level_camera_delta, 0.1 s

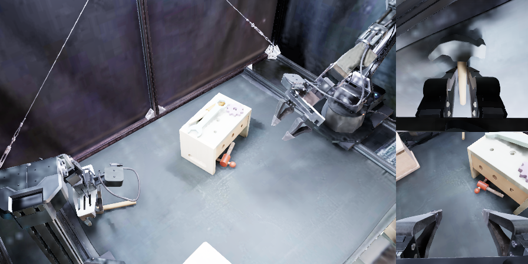R 231 747 688, -66 67 -32, -26 19 94, 63. L -276 893 523, 24 97 6, -23 0 97, 10. Camera 906, 0 74 67, 100 0 0

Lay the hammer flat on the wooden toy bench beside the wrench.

R500500500500500500500 L500499500500500500490
